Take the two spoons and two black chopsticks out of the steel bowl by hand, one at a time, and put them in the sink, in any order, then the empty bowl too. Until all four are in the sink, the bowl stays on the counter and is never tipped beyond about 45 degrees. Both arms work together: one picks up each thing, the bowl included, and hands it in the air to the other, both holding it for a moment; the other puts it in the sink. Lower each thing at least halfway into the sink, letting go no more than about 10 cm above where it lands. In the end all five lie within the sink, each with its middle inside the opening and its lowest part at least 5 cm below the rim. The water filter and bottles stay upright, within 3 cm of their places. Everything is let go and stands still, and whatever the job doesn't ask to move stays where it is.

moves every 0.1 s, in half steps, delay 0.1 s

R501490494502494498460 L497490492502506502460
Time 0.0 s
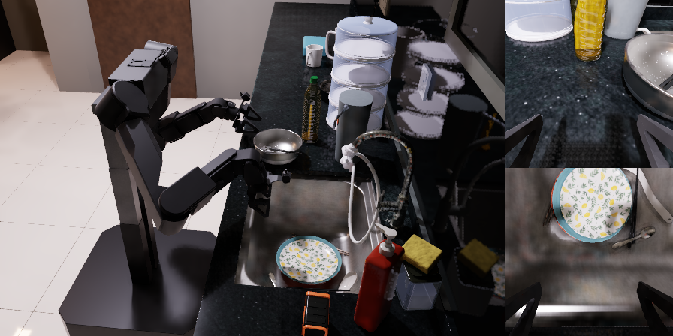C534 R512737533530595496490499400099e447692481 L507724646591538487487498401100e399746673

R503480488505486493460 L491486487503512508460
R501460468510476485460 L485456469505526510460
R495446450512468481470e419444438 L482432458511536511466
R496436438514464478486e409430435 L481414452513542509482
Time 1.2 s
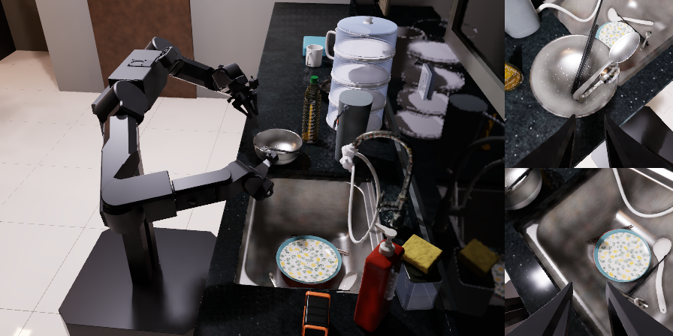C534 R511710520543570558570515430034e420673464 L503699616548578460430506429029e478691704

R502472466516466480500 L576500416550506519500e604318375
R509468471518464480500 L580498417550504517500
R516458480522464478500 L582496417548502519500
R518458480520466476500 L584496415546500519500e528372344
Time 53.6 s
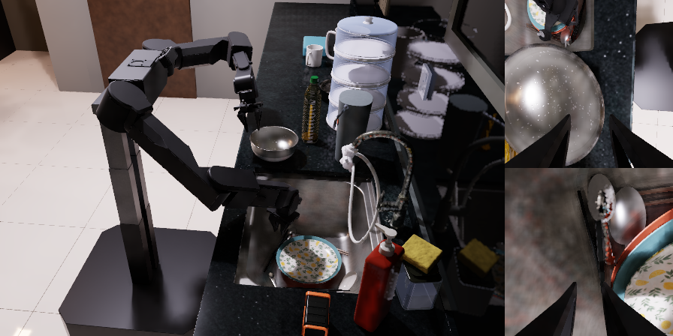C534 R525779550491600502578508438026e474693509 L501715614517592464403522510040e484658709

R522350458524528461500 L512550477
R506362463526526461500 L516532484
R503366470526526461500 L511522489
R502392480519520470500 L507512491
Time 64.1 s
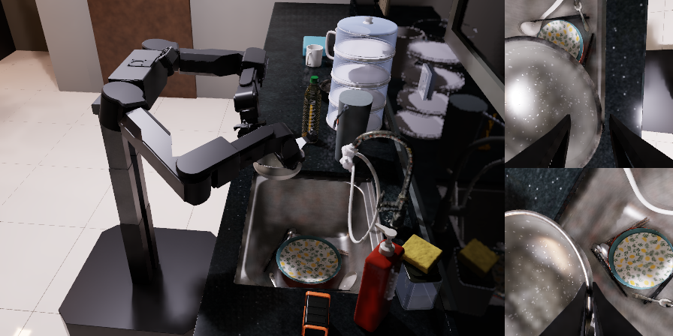C534 R534712552527589537547521414006e462665484 L502710572516592464403521510040e503660667

R504488500 L500504502
R504488500 L497490506
R504490500 L495476511
R502492502 L486448524
R502494500 L476426539e490434537
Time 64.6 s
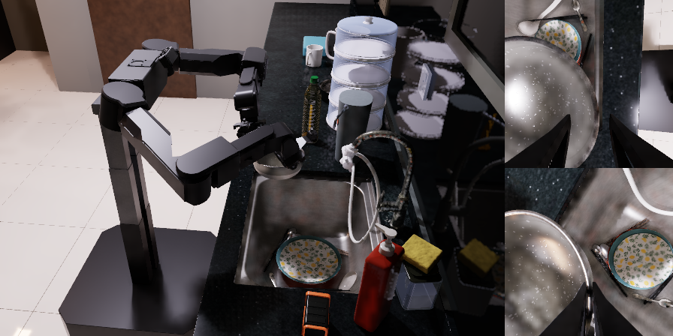C534 R534712552527589537547521414006e461665484 L501707572514592465402519510040e502658668

R502494484500502500495 L463422550499504494500e485424548
R503496468500506500495 L455432555501504492500
R505496431500516500495 L452464543
R507500395500524500495 L463478530e487460528
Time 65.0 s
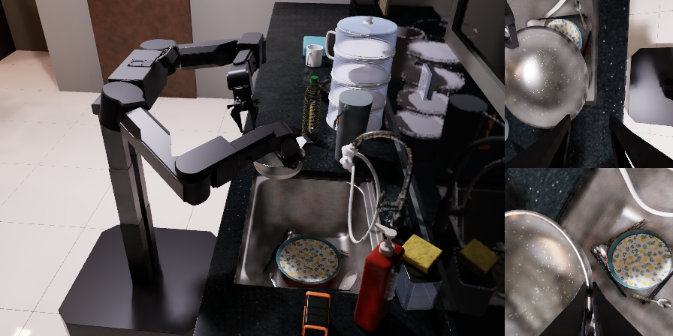C534 R534710550528589537546521414006e460664482 L495694581516592464403521509040e500646676

R515516378500534502495 L480490516e489456511
R520536379500542502495 L495494513504502496500
R521562395500544504495 L495508507
R516582400501546506495 L495512507
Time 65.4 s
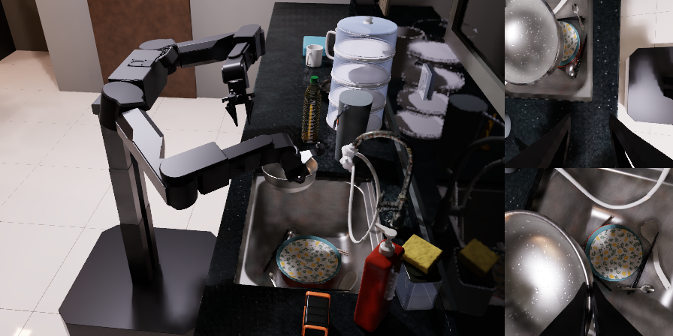C534 R539711529538588529525520405006e453664477 L492690583517591463403522510040e498640678

R515598408501544508495 L495510507e496476498
R513600414501538508495 L497510506e494472499
R513616436501526506495 L503502508
R512632459501514506495
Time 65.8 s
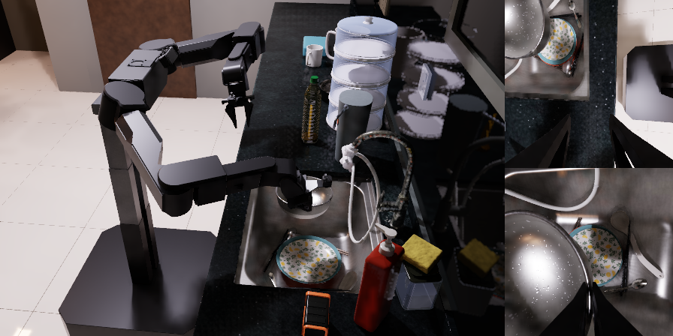C534 R544725511545588517498521402006e452669477 L492692584515592464403520511040e498638678

R506648483501504508495
R505654489501502508495
R502654480499504508495e526574541 Le496478498
R501654472497504508495e527574547 Le496476498
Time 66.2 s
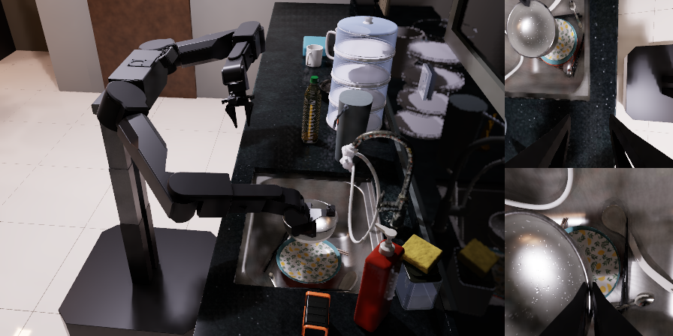C534 R548748508546587518496522403006e456679482 L492692584515592464403520511040e498637678

R498632478499506508495 L500498504
R498610480497506508495
R495580486499504506495
R493566489498504504495
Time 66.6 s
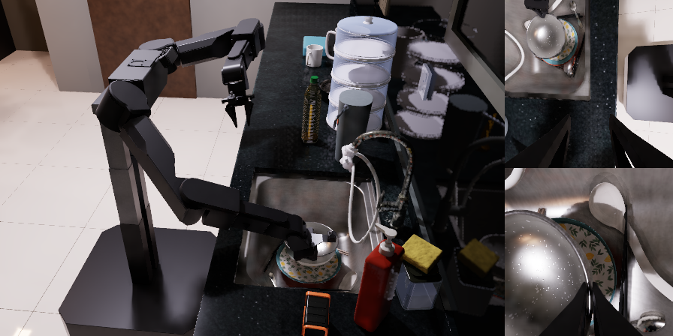C534 R551769505544588517494522403006e461689490 L492691584516592464403521511040e497635678

R485552491
R481548496497500506495
R482536502499498506495
R484526506
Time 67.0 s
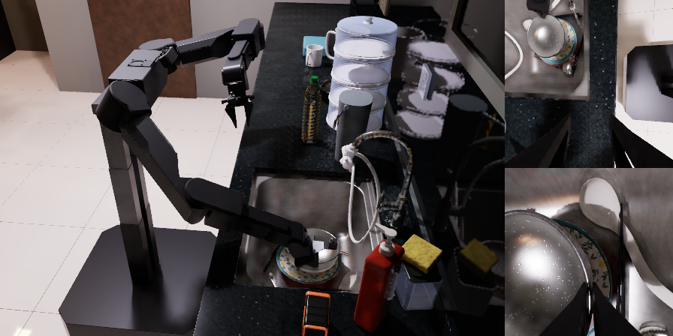C534 R551773503545588516493522403006e463692493 L492692584515592464403520511040e497635678

R484524506499500506525
R484524506498500504525
R485522510498498504519
R485524510
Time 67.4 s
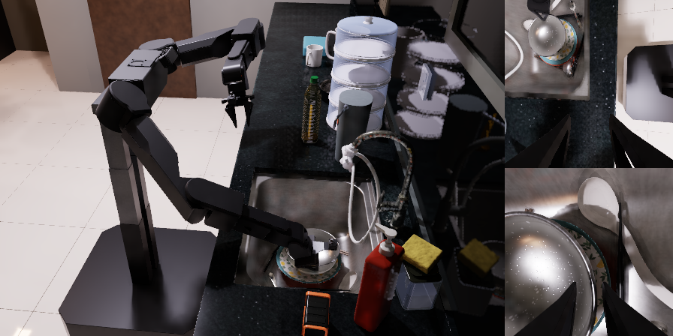C534 R551774503545588516492521403028e463692493 L492692584515592464403520511040e497635678

R487522507
R488520505
R490512503
R496504498
